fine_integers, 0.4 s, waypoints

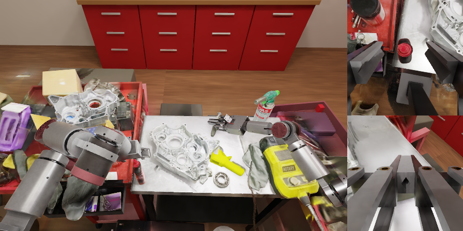R 662 -110 53, 56 62 -55, 81 -55 20, 0. L 368 219 183, 37 7 -93, 19 -98 1, 58. Camera -7 45 857, 66 4 -75, 4 -100 -1
66162,-11009,5281,-21885,-13058,-13031,0,36802,21860,18329,-30406,-2901,-5924,5820

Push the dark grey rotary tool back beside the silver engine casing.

66209,-10979,4927,-21923,-13020,-13029,0,36801,21860,18328,-30406,-2901,-5923,5986
